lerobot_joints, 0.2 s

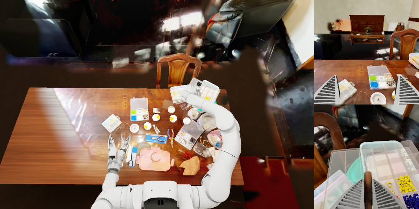R joints 53 -29 -135 -78 161 12 -56, 731 -325 208, 50 -40 -77, -62 -78 0, 14. L joints 127 -3 -9 -164 -6 18 -6, 345 256 278, 94 -1 -35, -1 -100 1, 119. Camera 50 21 1415, 42 -1 -91, 0 -100 1
{"right_j1.pos": 53.0, "right_j2.pos": -29.4, "right_j3.pos": -134.9, "right_j4.pos": -78.3, "right_j5.pos": 161.4, "right_j6.pos": 12.0, "right_j7.pos": -55.5, "right_grip.pos": 11, "left_j1.pos": 126.7, "left_j2.pos": -3.2, "left_j3.pos": -8.8, "left_j4.pos": -163.8, "left_j5.pos": -6.2, "left_j6.pos": 17.7, "left_j7.pos": -6.5, "left_grip.pos": 99}

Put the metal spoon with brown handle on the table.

{"right_j1.pos": 58.3, "right_j2.pos": -31.5, "right_j3.pos": -134.7, "right_j4.pos": -85.0, "right_j5.pos": 161.9, "right_j6.pos": 12.9, "right_j7.pos": -59.1, "right_grip.pos": 6, "left_j1.pos": 126.7, "left_j2.pos": -3.2, "left_j3.pos": -8.8, "left_j4.pos": -163.8, "left_j5.pos": -6.2, "left_j6.pos": 17.7, "left_j7.pos": -6.5, "left_grip.pos": 99}
